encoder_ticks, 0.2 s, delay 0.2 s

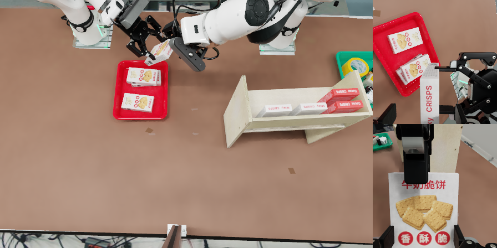R joints 36 -21 18 -146 68 167 -70, 355 -82 361, 33 69 -65, 90 -44 -1, 75. L joints -18 9 -28 -100 -38 117 -4, 373 -32 403, -28 -59 -76, -33 -69 65, 80. Camera 866 21 1045, -32 0 -95, -2 100 1
2458,1809,2257,391,2825,3950,1256,75,1848,2155,1730,911,1612,3374,2001,80

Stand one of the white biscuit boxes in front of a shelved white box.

2459,1807,2256,390,2828,3953,1252,75,1848,2157,1730,915,1614,3372,2003,76
